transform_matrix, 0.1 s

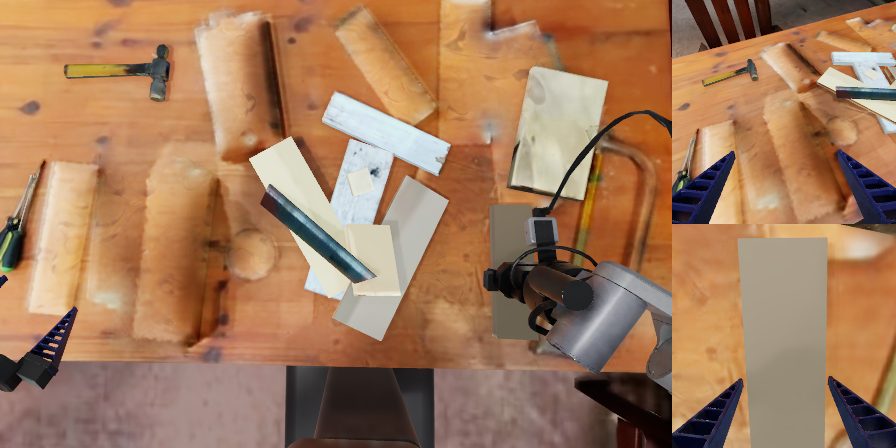R 274 -288 28, 22 0 -98, 2 -100 0, 85. L 237 418 281, 75 -30 -59, -37 -93 0, 103. Camera 291 5 833, 8 4 -100, 1 -100 -4
right matrix: 0.975 0.017 0.221 0.274 0.016 -1.000 0.004 -0.288 0.221 0.000 -0.975 0.028; gripper: 0.085
left matrix: 0.545 -0.374 0.751 0.237 -0.221 -0.927 -0.302 0.418 0.809 -0.001 -0.588 0.281; gripper: 0.103

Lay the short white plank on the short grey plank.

right matrix: 0.976 0.017 0.215 0.273 0.017 -1.000 0.003 -0.288 0.215 0.001 -0.977 0.028; gripper: 0.086
